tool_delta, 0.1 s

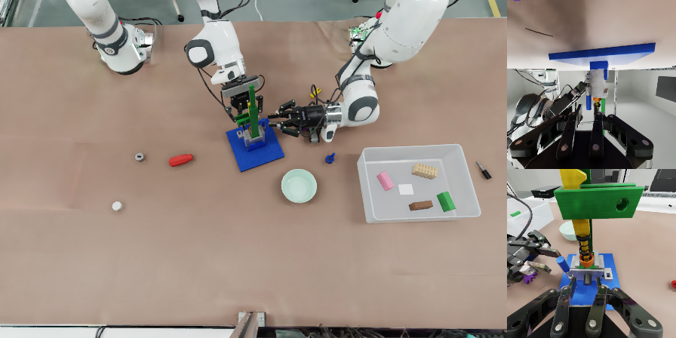R -47 950 517, 26 70 -66, -93 1 -36, 43. L 29 904 510, -100 -3 -9, 9 1 -100, 26. Camera 1022, -3 94 35, 100 4 0

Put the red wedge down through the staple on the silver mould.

R501501481500501500500 L497500454501504501500
